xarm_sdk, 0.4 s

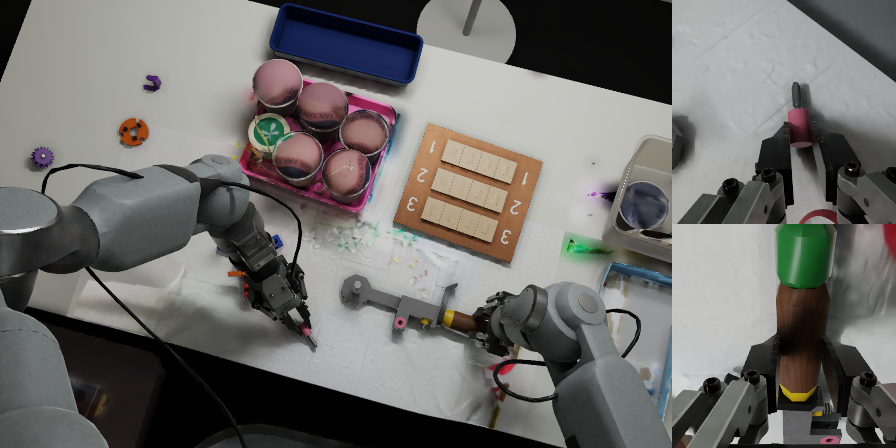R 327 -131 19, 0 27 -96, -100 5 1, 28. L 256 127 11, -41 -50 -77, -76 65 -1, 13. Camera 142 42 1317, 22 6 -97, 26 -97 0
right.set_servo_cartesian([326.7, -131.0, 19.4, 179.5, 15.4, -92.8])
right.set_gripper_position(235)
left.set_servo_cartesian([256.3, 126.6, 10.7, -178.9, -39.9, -130.9])
left.set_gripper_position(113)

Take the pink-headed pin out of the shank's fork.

right.set_servo_cartesian([331.8, -136.6, 19.3, 180.2, 14.8, -93.0])
right.set_gripper_position(0)
left.set_servo_cartesian([255.3, 127.4, 10.7, -178.9, -39.9, -130.9])
left.set_gripper_position(240)
